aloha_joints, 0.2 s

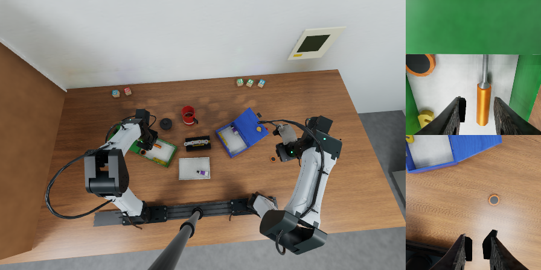R joints -34 74 71 -78 -9 -45, 209 -355 214, 20 4 -98, 21 -98 0, 24. L joints -4 110 70 -48 -1 -66, 339 225 36, 0 0 -100, 88 -47 0, 33. Camera 55 -27 896, 34 -2 -94, -8 -100 -1
[-0.073, 1.928, 1.214, -0.838, -0.009, -1.146, 0.32, -0.587, 1.299, 1.241, -1.361, -0.151, -0.792, 0.23]

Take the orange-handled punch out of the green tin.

[-0.072, 1.942, 1.193, -0.802, 0.000, -1.146, 0.31, -0.587, 1.299, 1.241, -1.361, -0.151, -0.792, 0.23]
